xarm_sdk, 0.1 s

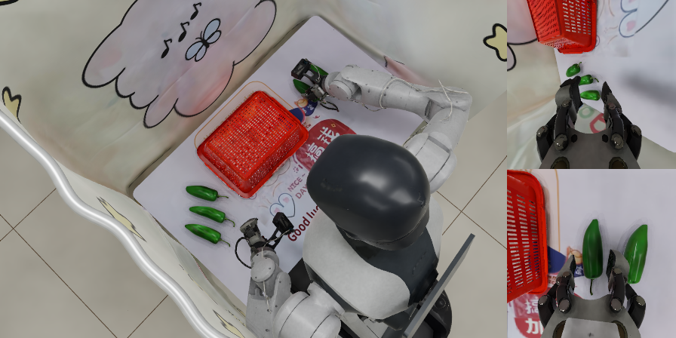R 428 -424 41, 50 2 -86, 2 -100 -1, 59. L 265 105 132, 57 -40 -72, -76 7 -65, 34. Camera 133 265 1608, 16 -20 -97, -78 -62 0
right.set_servo_cartesian([427.6, -424.4, 41.4, -179.3, -30.1, 1.0])
right.set_gripper_position(418)
left.set_servo_cartesian([264.7, 105.3, 132.2, -137.9, -15.0, -108.5])
left.set_gripper_position(242)

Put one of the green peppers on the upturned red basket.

right.set_servo_cartesian([426.9, -423.5, 22.1, -179.3, -30.0, 0.9])
right.set_gripper_position(415)
left.set_servo_cartesian([264.7, 105.1, 132.3, -137.9, -15.1, -108.5])
left.set_gripper_position(249)
